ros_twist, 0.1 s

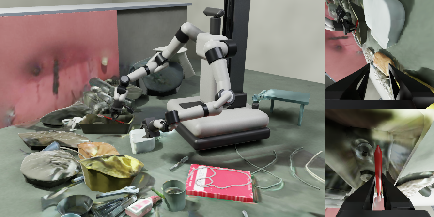R 530 -258 86, 25 -12 -96, 39 92 -1, 15. L 459 147 151, 39 -71 -59, -11 60 -79, 44. Camera 911 1700 876, -32 -88 -34, -94 34 0

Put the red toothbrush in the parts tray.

right_twist: {linear: {x: 0.008, y: -0.002, z: -0.102}, angular: {x: 0.00, y: 0.00, z: 0.00}}
right_gripper: {position: 0.000}
left_twist: {linear: {x: 0.000, y: 0.000, z: 0.000}, angular: {x: 0.00, y: 0.00, z: 0.00}}
left_gripper: {position: 0.045}
